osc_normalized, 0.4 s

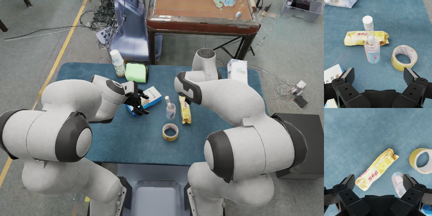R 436 -196 217, 2 -1 -100, -72 69 -2, 85. L 406 55 187, 7 -71 -70, -100 -8 -2, 85. Camera -147 -22 1107, 50 0 -86, 1 -100 1

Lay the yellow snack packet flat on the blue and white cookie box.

[0.181, 0.082, -0.169, 0.003, 0.003, -0.338, -1.00, 0.068, -0.250, -0.173, -0.143, -0.002, 0.012, -1.00]
